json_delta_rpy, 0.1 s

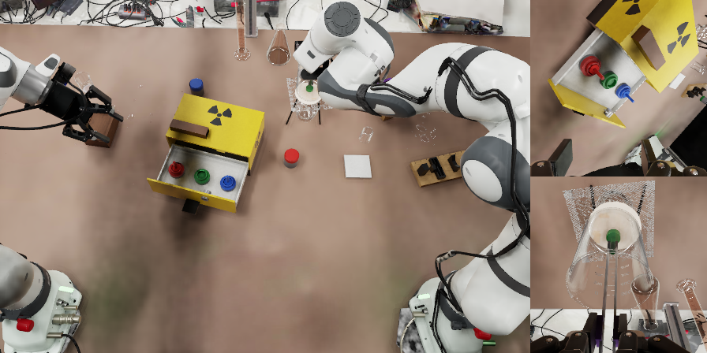R 621 -176 294, 55 1 -84, -2 100 0, 22. L 371 341 272, -14 -75 -64, 54 -60 59, 65. Camera -198 -30 1184, 44 -1 -90, 2 -100 2

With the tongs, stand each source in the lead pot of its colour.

{"right": {"position": {"x": 0.0, "y": 0.1, "z": 17.5}, "grip": 0.00}}
